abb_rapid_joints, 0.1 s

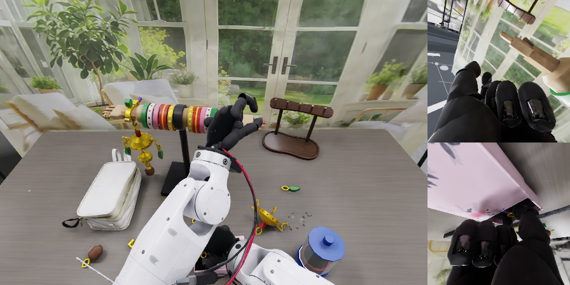R joints -84 -58 37 -99 -63 4 12, 337 21 28, -16 47 -87, -94 -33 -1, 16, tips -14 -141 202, -3 -155 195, -10 -117 108, 4 -115 106, 15 -113 97. L joints 77 -96 -59 -87 56 3 22, 532 -116 369, 33 -94 2, 85 31 42, 14, tips -8 146 194, -1 154 180, -8 129 111, 4 125 96, 20 119 86. Camera 87 -21 690, 73 2 -68, 2 -100 -1
T_ROB_R: MoveAbsJ [-84.5,-57.8,36.9,-99.4,-63.5,4.2,12.0], vmax, fine, tool0;
T_ROB_R: g_MoveTo 16.3;
T_ROB_R: Set_thumb [-13.8,-140.6,202.4];
T_ROB_R: Set_index [-3.5,-154.8,195.4];
T_ROB_R: Set_middle [-9.6,-117.4,108.1];
T_ROB_R: Set_ring [4.3,-115.4,106.5];
T_ROB_R: Set_little [15.1,-112.7,96.5];
T_ROB_L: MoveAbsJ [77.0,-96.0,-58.6,-86.8,56.2,3.1,21.5], vmax, fine, tool0;
T_ROB_L: g_MoveTo 13.7;
T_ROB_L: Set_thumb [-8.2,146.4,194.4];
T_ROB_L: Set_index [-1.0,153.9,180.3];
T_ROB_L: Set_middle [-8.2,128.7,111.0];
T_ROB_L: Set_ring [4.3,125.1,96.5];
T_ROB_L: Set_little [20.3,118.6,86.3];

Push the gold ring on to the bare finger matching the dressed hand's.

T_ROB_R: MoveAbsJ [-84.4,-57.1,37.3,-101.7,-63.1,4.7,13.9], vmax, fine, tool0;
T_ROB_R: g_MoveTo 10.0;
T_ROB_R: Set_thumb [-14.6,-140.1,202.6];
T_ROB_R: Set_index [-3.9,-155.7,196.0];
T_ROB_R: Set_middle [-9.7,-117.5,108.0];
T_ROB_R: Set_little [15.1,-112.8,96.4];
T_ROB_L: g_MoveTo 16.1;
T_ROB_L: Set_thumb [-7.6,146.8,194.2];
T_ROB_L: Set_index [-0.7,153.0,179.7];
T_ROB_L: Set_middle [-8.1,128.7,111.0];
T_ROB_L: Set_little [20.2,118.7,86.2];
